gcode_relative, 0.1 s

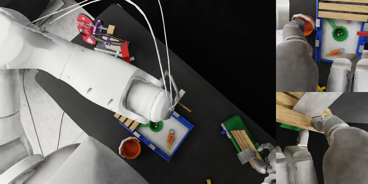R 537 -349 163, 9 26 -96, -94 34 0, 14, tips -39 -87 192, -35 -105 191, -19 -80 96, 0 -82 92, 20 -87 81. L 347 61 302, -18 42 -89, 73 -55 -41, 89, tips -56 52 199, -57 156 198, -17 78 100, 1 80 93, 21 83 84. Camera 261 25 998, 15 14 -98, 68 -73 0

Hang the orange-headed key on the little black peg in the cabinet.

T1 G91 G1 X-0.9 Y-1.8 Z4.5 A0.0 B0.0 C0.0 S17.0
T2 G91 G1 X0.0 Y0.0 Z0.0 A0.0 B0.0 C0.0 S91.8
